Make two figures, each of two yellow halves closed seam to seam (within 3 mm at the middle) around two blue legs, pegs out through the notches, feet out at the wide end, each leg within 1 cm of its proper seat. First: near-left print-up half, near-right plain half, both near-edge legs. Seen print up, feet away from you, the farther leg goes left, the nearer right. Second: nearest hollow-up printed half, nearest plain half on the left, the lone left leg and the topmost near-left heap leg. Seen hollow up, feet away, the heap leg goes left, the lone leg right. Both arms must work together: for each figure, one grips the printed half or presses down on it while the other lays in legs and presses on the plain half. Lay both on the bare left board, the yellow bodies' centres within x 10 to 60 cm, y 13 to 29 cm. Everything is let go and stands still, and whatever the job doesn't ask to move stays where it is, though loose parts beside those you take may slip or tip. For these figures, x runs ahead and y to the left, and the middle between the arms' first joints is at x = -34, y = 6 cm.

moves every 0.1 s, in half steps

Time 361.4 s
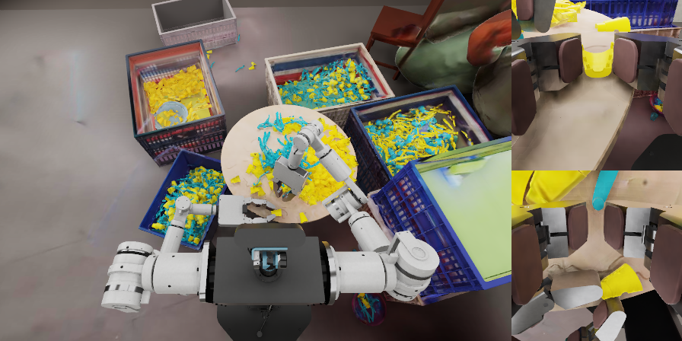C563 R533833385492599489579500439024e602760356 L523835364598517503502501400028e403807282

hold
hold
hold
hold
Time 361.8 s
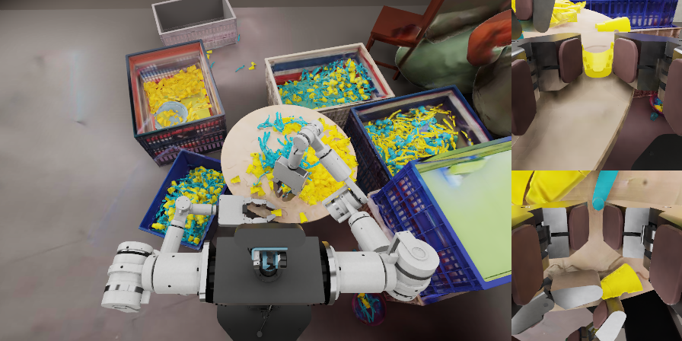C563 R533833385492599489579500439024e602760356 L523835364598517503502501400028e403807282

hold
hold
hold
hold
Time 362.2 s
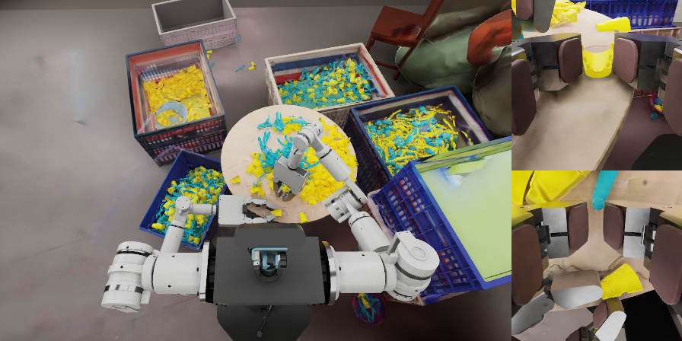C563 R533833385492599489579500439025e602760356 L523835364598517503502501400028e403807282

hold
hold
hold
hold
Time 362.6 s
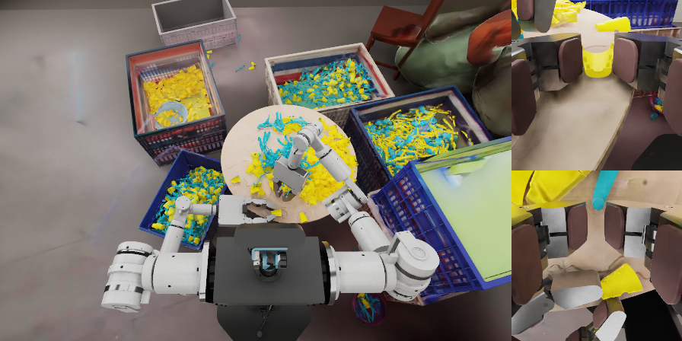C563 R533833385492599489579500439025e602760356 L523835364598517503502501400028e403807282

hold
hold
hold
hold
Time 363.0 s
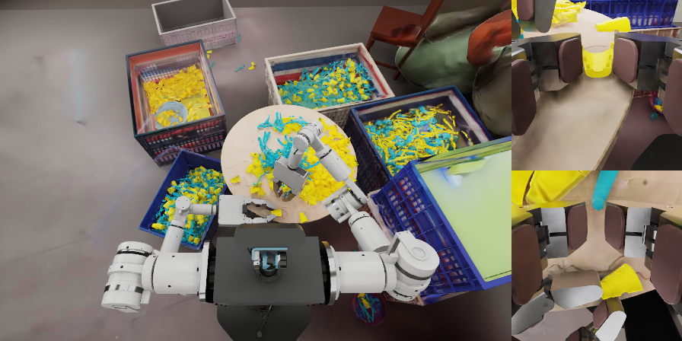C563 R533833385492599489579500439025e602760356 L523835364598517503502501400028e403807282

R503508500
R506516500
R503516500
R500512500
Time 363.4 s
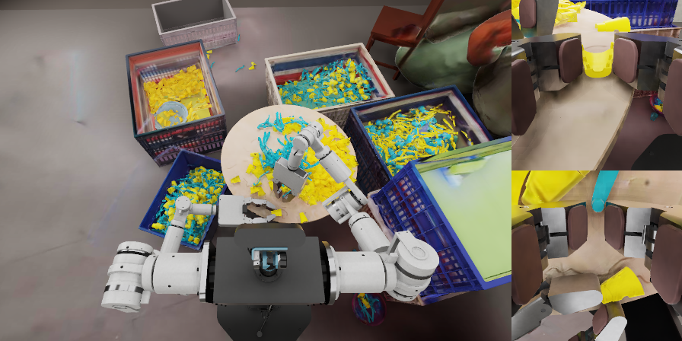C563 R533835385491599489579500439024e602761355 L523835364598517503502501400028e403807282

R500510500
R501508499
R501506499
R500504500
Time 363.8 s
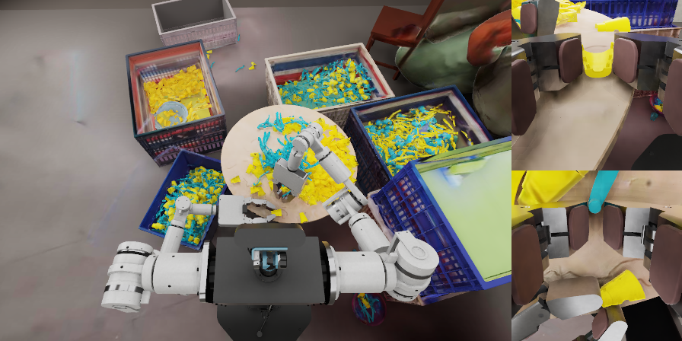C563 R533837385491599489579500439024e602762355 L523835364598517503502501400028e403807282

R500502500500500500489
R500502500500500500489
hold
hold
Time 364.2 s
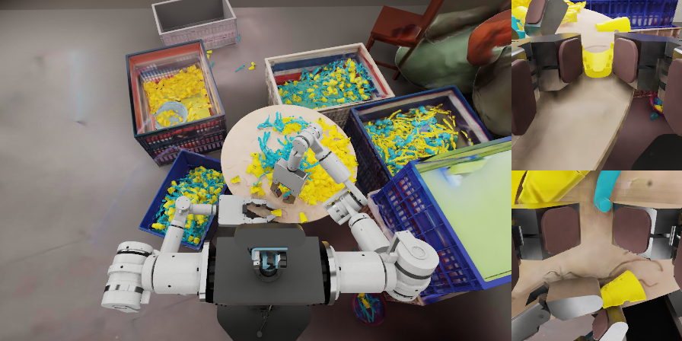C563 R533837385491599489579500439014e602762355 L523835364598517503502501400028e403807282

hold
hold
hold
hold
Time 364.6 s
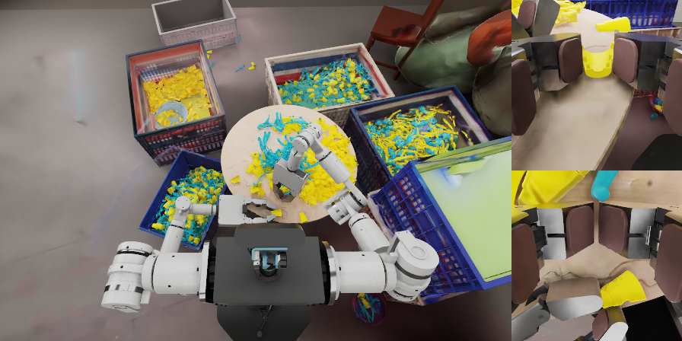C563 R533837385491599489579500439013e602762355 L523835364598517503502501400028e403807282

hold
hold
hold
hold
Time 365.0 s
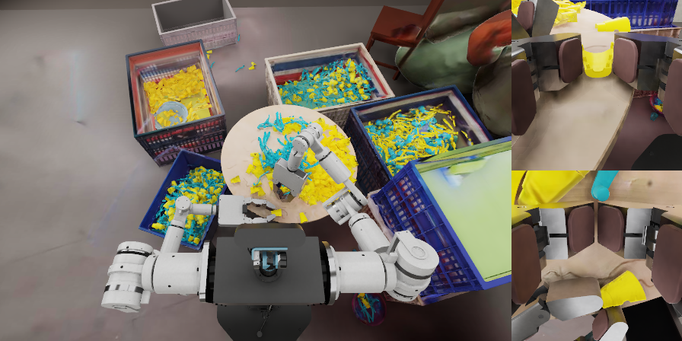C563 R533837385491599489579500439013e602762355 L523835364598517503502501400028e403807282

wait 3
R500492500500500500508
R500484500500500500508
R500478500
R501476501
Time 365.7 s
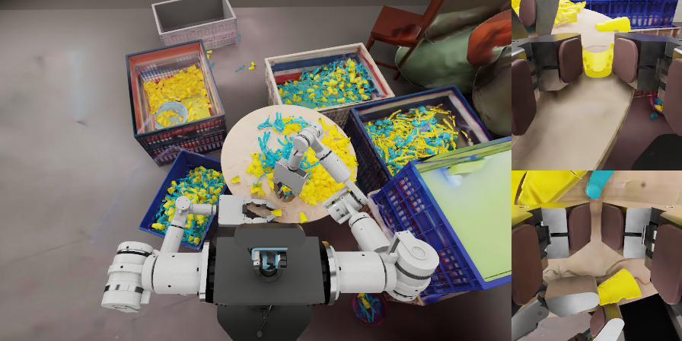C563 R534835385492599488579499439020e602761356 L523835364598517503502501400028e403807282

R508470506500500500519
R514466509500502500518
R522470515504508496521
R527474518507516493514
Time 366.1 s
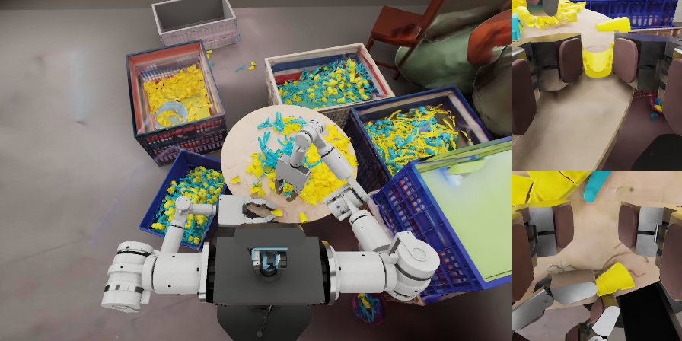C563 R537828387493599490576499435052e603758357 L523835364598517503502501400028e403807282

R533480519510522491518
R537484520512528489513
R537486520513528488518
R539488522513528488513
